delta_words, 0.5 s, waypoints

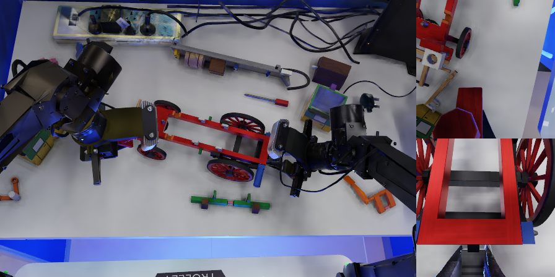R 185 813 291, -68 71 19, 27 0 96, 22. L -134 682 260, 16 99 5, 10 4 -99, 12. Camera 856, 5 92 38, 100 -6 0

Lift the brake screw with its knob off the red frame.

R right 0 close 22 L left 36 down 103 near 47 tipnear 4 cw 3 tipleft 34 close 12
